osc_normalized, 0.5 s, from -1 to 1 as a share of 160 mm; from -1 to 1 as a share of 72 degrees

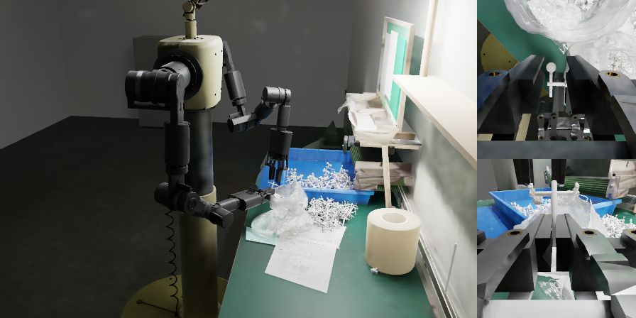R 347 90 119, 57 82 -9, 82 -57 0, 3. L 362 135 165, -9 -13 -99, 82 -57 0, 21. Base. Camera 471 -1573 869, -14 93 -34, 99 15 0

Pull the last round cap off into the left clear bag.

[0.000, 0.000, 0.000, 0.000, 0.000, 0.000, 1.00, -0.020, 0.020, -0.047, 0.006, -0.007, 0.006, 0.30, 0.000, 0.000, 0.000]
